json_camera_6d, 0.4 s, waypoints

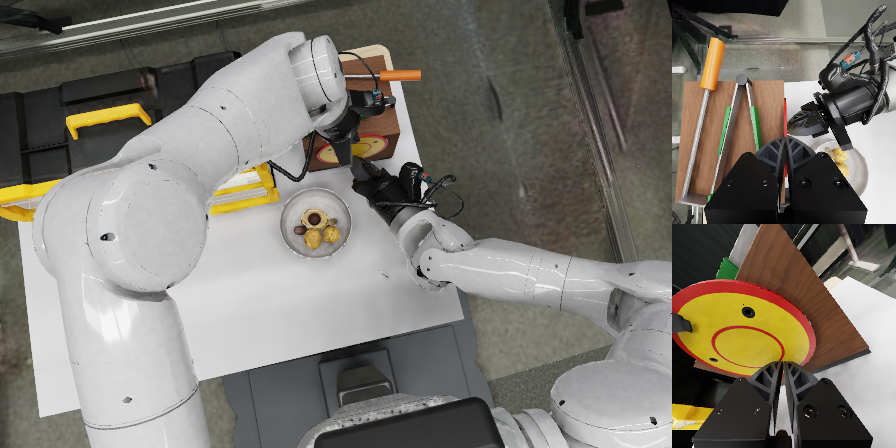R 34 -113 1007, -54 -68 49, 66 3 75, 0. L 27 -145 908, 28 13 95, 18 96 -19, 3. Camera 1025, 0 -20 -98
{"right": {"position": [0.034, -0.113, 1.007], "rotation": [0.529, -0.728, -0.436, 0.657, 0.027, 0.753], "gripper": 0.000}, "left": {"position": [0.027, -0.145, 0.908], "rotation": [0.943, -0.227, -0.245, 0.183, 0.965, -0.188], "gripper": 0.003}}

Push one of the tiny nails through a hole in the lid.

{"right": {"position": [0.049, -0.077, 0.996], "rotation": [0.466, -0.742, -0.482, 0.691, -0.036, 0.722], "gripper": 0.000}, "left": {"position": [0.027, -0.145, 0.908], "rotation": [0.942, -0.227, -0.246, 0.184, 0.965, -0.189], "gripper": 0.000}}
